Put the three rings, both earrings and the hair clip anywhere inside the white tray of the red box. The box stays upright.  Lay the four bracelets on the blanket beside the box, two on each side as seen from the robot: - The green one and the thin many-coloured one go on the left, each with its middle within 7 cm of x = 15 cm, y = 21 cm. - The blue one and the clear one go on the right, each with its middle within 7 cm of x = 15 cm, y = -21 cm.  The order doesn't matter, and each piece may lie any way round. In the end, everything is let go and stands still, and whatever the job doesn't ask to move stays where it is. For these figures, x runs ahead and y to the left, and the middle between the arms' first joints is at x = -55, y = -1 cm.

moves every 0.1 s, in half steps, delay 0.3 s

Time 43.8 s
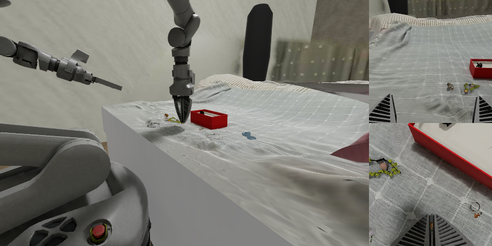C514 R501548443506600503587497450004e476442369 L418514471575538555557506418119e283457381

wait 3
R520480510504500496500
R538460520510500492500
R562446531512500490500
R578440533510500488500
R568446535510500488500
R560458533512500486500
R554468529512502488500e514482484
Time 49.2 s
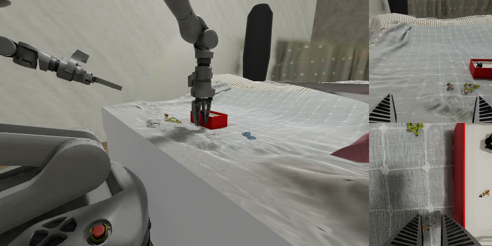C514 R519550443502600503589497546029e475443370 L418514471575538555557506418119e283457381

R500502496
hold
hold
hold
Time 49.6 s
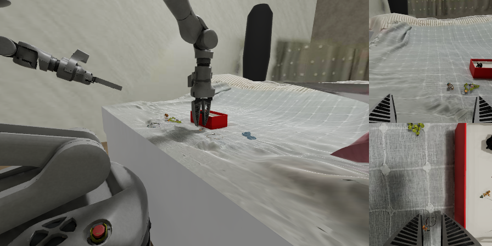C514 R519550443502600503589497546029e475444370 L418514471575538555557506418119e283457381

hold
R500508498
R500512498
R500512498
R500506500
R502506500
R502508502
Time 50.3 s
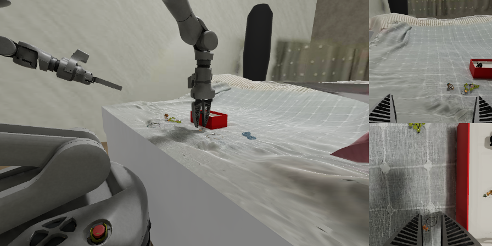C514 R518552442502600503589497546029e475445370 L418514471575538555557506418119e283457381

R500508502
R500506502500500500494
R500504502500500500494
R498504502e502502498
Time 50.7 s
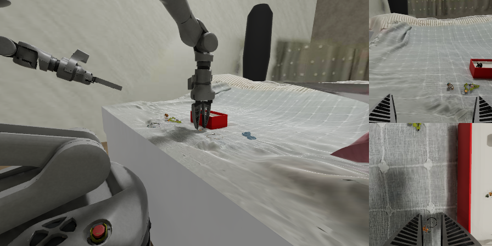C514 R519554442502600503589497546029e474446370 L418514471575538555557506418119e283457381

R500504500
R498502504
R496500504
R496500504
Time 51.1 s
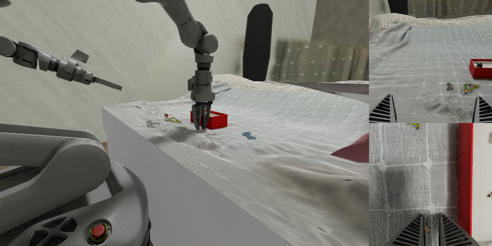C514 R519554441502600502588497546023e474447370 L418514471575538555557506418119e283457381

R496500504
R496500502
R496500502
R496500504
R496500504
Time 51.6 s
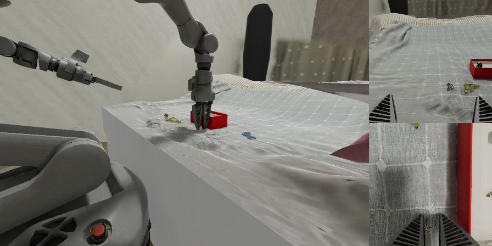C514 R519554441502600502588497546023e473447371 L418514471575538555557506418119e283457381

R496500504e504494496
R496502504e506494496
R496500504502498500495
R496500504502500500495
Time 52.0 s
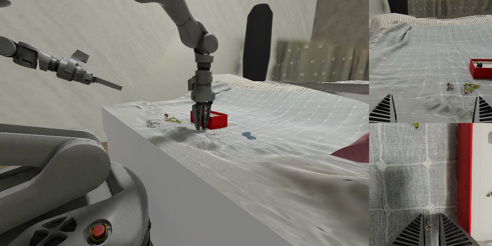C514 R519554441502600502589497546023e474446370 L418514471575538555557506418119e283457381

R496500502500500502495e500510496
R494500502500502502495e498514498
R492502502500500500495
R500502496500502500495
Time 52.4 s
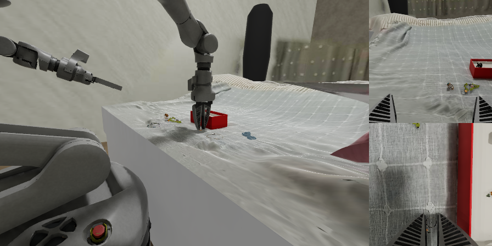C514 R520554442502600503588497547017e474445370 L418514471575538555557506418119e283457381

R504500496500502500495
R504500498500502500495
R502500498500502500495
R500500500500502500495
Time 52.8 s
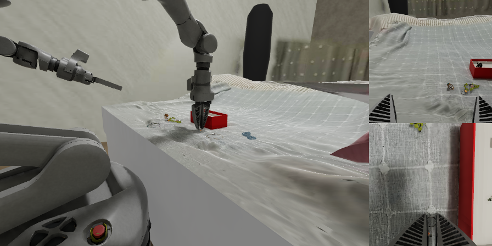C514 R518554442502600503588497547011e474445370 L418514471575538555557506418119e283457381

R500500500500502500495
R500492500500500500508
R500484500
R502468502
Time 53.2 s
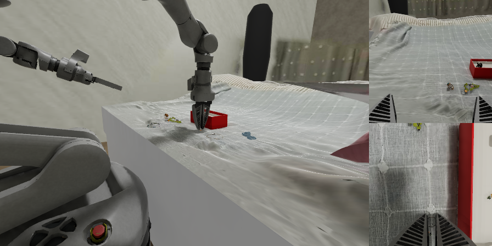C514 R519554442502600503588497547011e475445370 L418514471575538555557506418119e283457381

R506452506
R506464508
R506480508
R502492508
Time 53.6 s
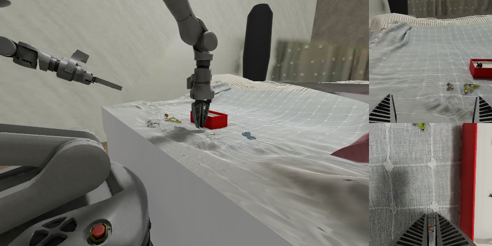C514 R518550441501600502588498548011e476441369 L418514471575538555557506418119e283457381

R502494508
R502494508
R502494508
R502496506
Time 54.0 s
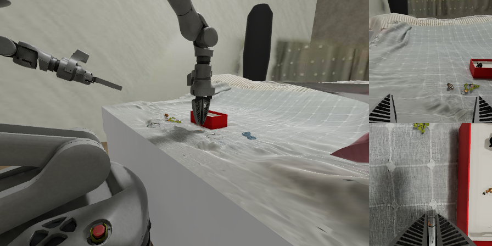C514 R518549441502600502588498547011e477439369 L418514471575538555557506418119e283457381

hold
hold
hold
hold
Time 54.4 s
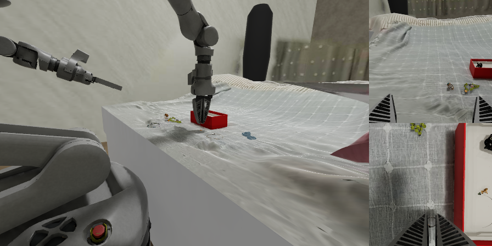C514 R519548442502600503588497547011e477437369 L418514471575538555557506418119e283457381

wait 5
R502472512504500496500
R508444524508500492500
R527422548514502484500
R535422568520502480500
R533450570518502480500
R531476566516502482500
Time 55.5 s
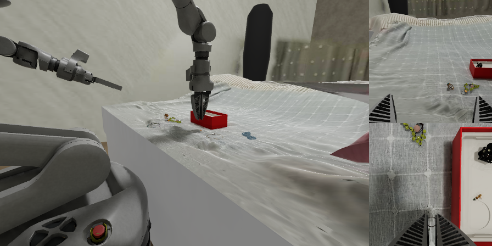C514 R519540447506599509588490546011e479432368 L418514471575538555557506418119e283457381

R523492562514500484500
R519522552512500486500
R517544548514502486500
R510544536510500490500
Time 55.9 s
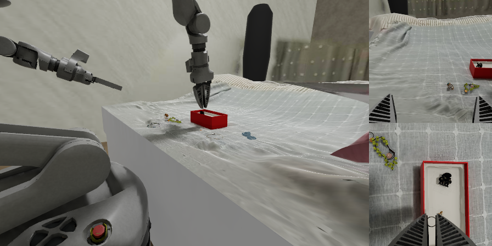C514 R524532462519596521586474544011e478428369 L418514471575538555557506418119e283457381

R500540516e490546504
R502538508e488548506
R506532492498502500514
R504514494500500500512
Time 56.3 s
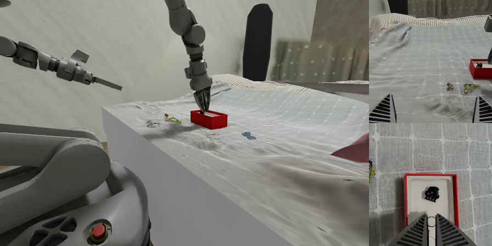C514 R526539470525593528584465541011e476435371 L418514471575538555557506418119e283457381

R502500500500500498507
R506498500
R506496500
R506496500
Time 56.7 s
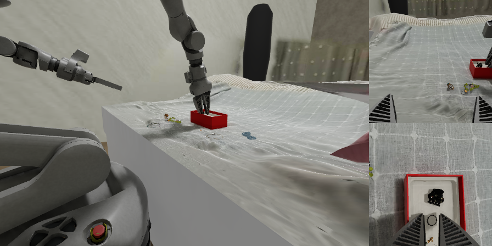C514 R526543469524593527585466541022e475439371 L418514471575538555557506418119e283457381

R504472492
R500448484
R498442468494488502500
R497450452488474504500
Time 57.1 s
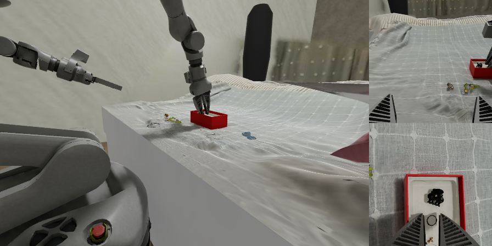C514 R525542468525593527584465541022e476437370 L418514471575538555557506418119e283457381

R497466442486468504500
R493478440484468504500
R489494438484468504500
R487504440484466504500
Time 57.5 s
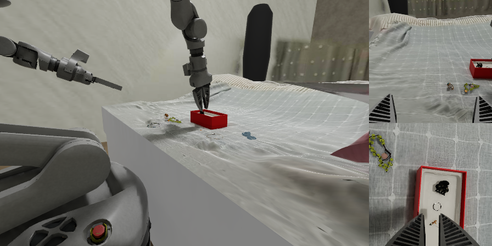C514 R523534460518595524578471556022e481427365 L418514471575538555557506418119e283457381

R489518442484466506500
R489528446484466506500e510518484
R491538452484470506500
R486544462486474506500
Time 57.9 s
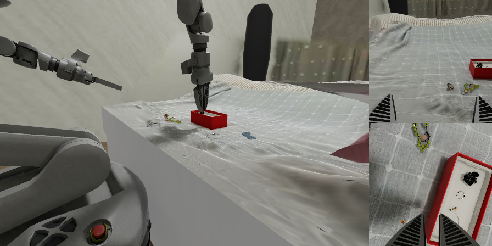C514 R520535449510598515562481576022e484423360 L418514471575538555557506418119e283457381

R490538470490480504500
R490534478492486504500
R494530482494490502500
R496528486494490502500
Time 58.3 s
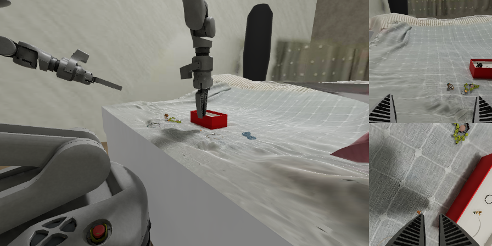C514 R518542442505600508547490587022e484428360 L418514471575538555557506418119e283457381

R498524488494492502500
R496522488496494502500
R496518488496496500500
R500514488496496500500
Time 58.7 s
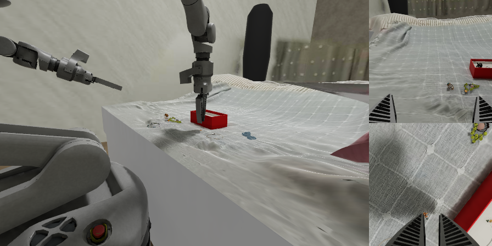C514 R517546440504600505542494591022e483432361 L418514471575538555557506418119e283457381

R500514490
R498516490496494500500
R498514490496494500500
R498510492
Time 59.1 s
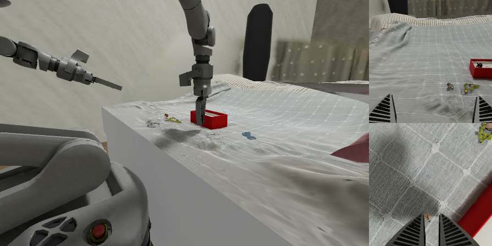C514 R517549439503600504540495591022e483435362 L418514471575538555557506418119e283457381

R500506492
R500506492
R500504492
R502504492
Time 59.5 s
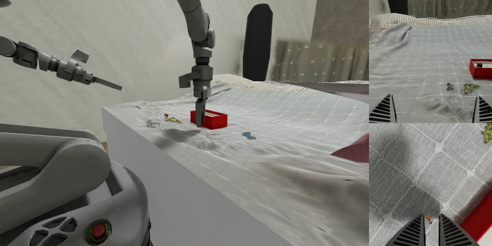C514 R516550439503600503538496592022e482436362 L418514471575538555557506418119e283457381

R500504496
hold
hold
hold
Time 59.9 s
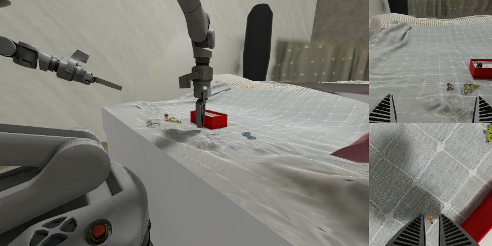C514 R516550438503600502538497593022e482436362 L418514471575538555557506418119e283457381

hold
R502506498
R502510496
R502512496
R502508500
R502508502
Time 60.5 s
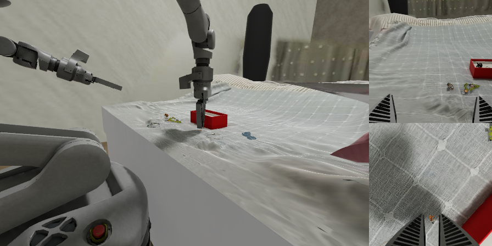C514 R516552437503600502538497593022e482437362 L418514471575538555557506418119e283457381

R502510504
R500508504
R500504504502500500494
R502504504502500500494
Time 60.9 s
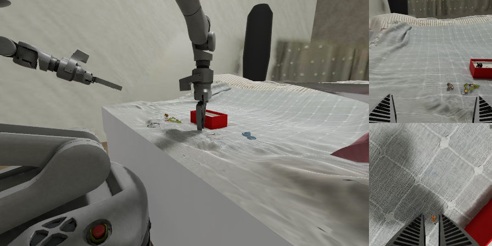C514 R517553437503600502538497593022e482438362 L418514471575538555557506418119e283457381

R500504502
R500504502
hold
hold
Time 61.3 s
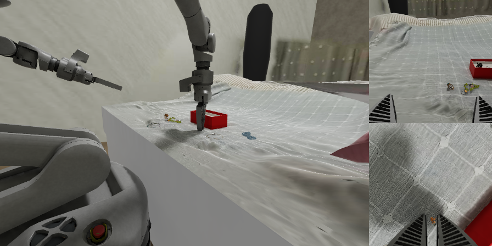C514 R517554437503600502538497593016e482439362 L418514471575538555557506418119e283457381

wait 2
R502504500
R502504500
R502504500500500500495
R502504500500502500495
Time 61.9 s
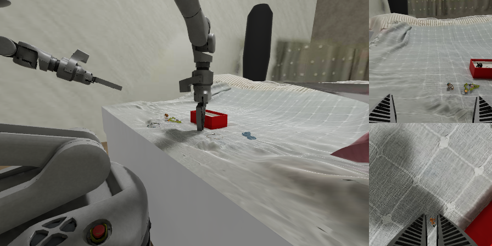C514 R516554437503600503537497593016e482439362 L418514471575538555557506418119e283457381

R500500500500502500495
R500500500500500500500
R500500500
hold
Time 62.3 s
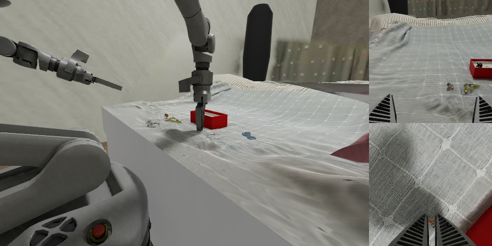C514 R516554437502600502537497593009e482439362 L418514471575538555557506418119e283457381

hold
hold
R498500500500502500500
R498502500
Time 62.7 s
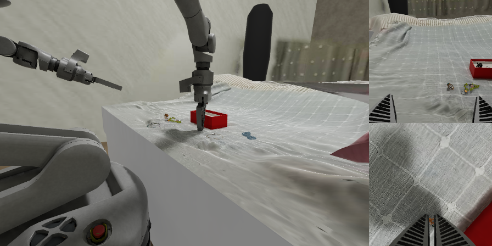C514 R516554437502600503537497593008e482440362 L418514471575538555557506418119e283457381

R500500500500502498495
R500500500500502498495
R500500502500500500495
R500500502500500500495
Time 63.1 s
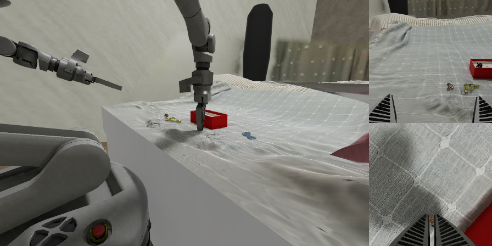C514 R516555437503600502538497593007e482439362 L418514471575538555557506418119e283457381

R498502500500500500495
R498492500500500500509
R498484500
R502468502
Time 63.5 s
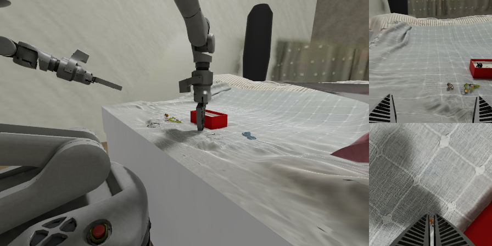C514 R517555437504600502538497593007e482438362 L418514471575538555557506418119e283457381

R506454502
R506466502
R506482504
R502492504
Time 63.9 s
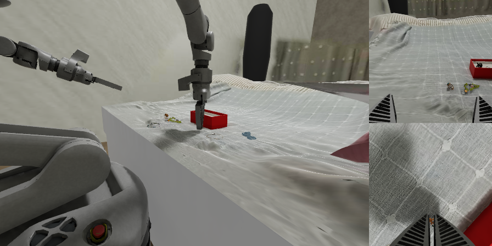C514 R516550437503600502537497593007e483436361 L418514471575538555557506418119e283457381

R502494504
R502494504
R502494504
R502494504
R502496504
R500498502
hold
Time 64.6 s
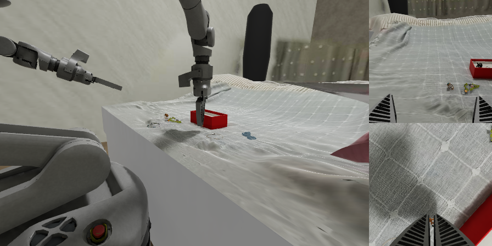C514 R516549437503600502537497593007e483433361 L418514471575538555557506418119e283457381

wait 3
R506474512504508500500
R514448524508516498500
R526442532512524494500
R528448538516532492500
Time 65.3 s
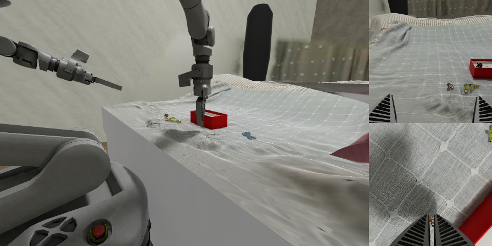C514 R516547438503600503540496592007e484431361 L418514471575538555557506418119e283457381

R531458544518534492500
R535464546518534492500
R535478548516534492500
R537488550516534492500
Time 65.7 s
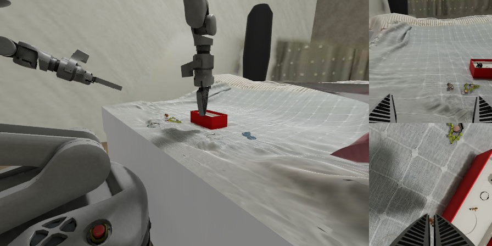C514 R521536446508599513557485580007e484426360 L418514471575538555557506418119e283457381

R533506552516534494500
R531520550516536494500
R525540544514534494500
R522554536514532494500e476574526
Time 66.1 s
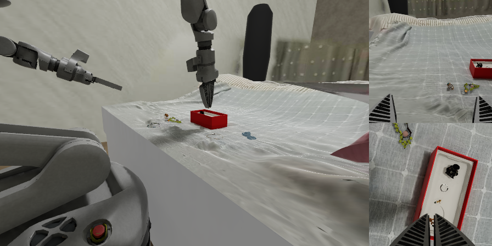C514 R530531457518596522574472561007e483427362 L418514471575538555557506418119e283457381

R510560520508518498500e476572520
R506568498498506500500
R500542500498500500514
R492522502500498500512
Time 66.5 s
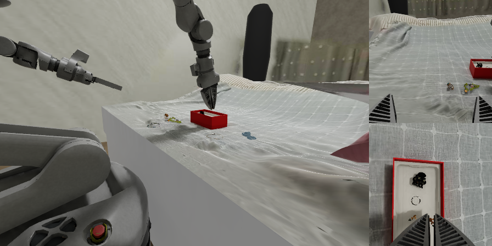C514 R535538465527592527584464541006e479437367 L418514471575538555557506418119e283457381

R498508498498498500507
R500506496
R498508498
R500508496
